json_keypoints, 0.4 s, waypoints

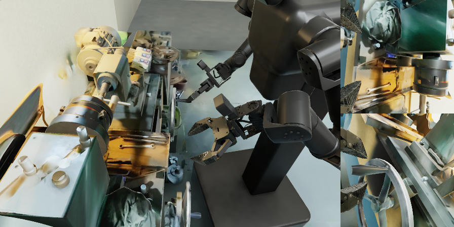R 242 -232 1, 83 24 -51, -18 -75 -64, 52. L 371 222 196, 79 -14 -60, -16 -99 2, 95. Camera 516 666 790, -15 -71 -68, -98 19 2
{"right": {"points": [142.7, -261.0, 62.4, 248.2, -204.9, 24.4, 235.4, -259.1, -22.0]}, "left": {"points": [275.8, 238.6, 267.8, 361.3, 165.6, 196.9, 379.7, 278.7, 195.1]}}

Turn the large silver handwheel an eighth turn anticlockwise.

{"right": {"points": [142.7, -261.0, 62.4, 245.0, -218.7, 12.7, 238.7, -245.4, -10.2]}}
